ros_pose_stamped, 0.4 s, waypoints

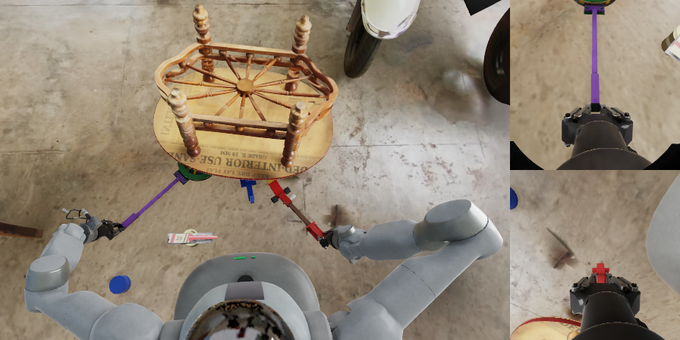R 275 -310 155, 18 13 -97, -57 83 0, 20. L 339 570 18, 24 -25 -94, -72 -70 0, 20. Camera 149 -5 1426, 31 -3 -95, -1 -100 2
right_pose: {position: {x: 0.2747, y: -0.3096, z: 0.1553}, orientation: {x: -0.294, y: 0.949, z: 0.033, w: 0.107}}
right_gripper: {position: 0.0199}
left_pose: {position: {x: 0.3394, y: 0.5704, z: 0.0181}, orientation: {x: 0.906, y: -0.384, z: 0.164, w: 0.069}}
left_gripper: {position: 0.0200}

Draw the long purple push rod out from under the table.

right_pose: {position: {x: 0.2746, y: -0.3097, z: 0.1553}, orientation: {x: -0.294, y: 0.949, z: 0.032, w: 0.107}}
right_gripper: {position: 0.0076}
left_pose: {position: {x: 0.3425, y: 0.5669, z: 0.0237}, orientation: {x: 0.908, y: -0.385, z: 0.152, w: 0.067}}
left_gripper: {position: 0.0066}
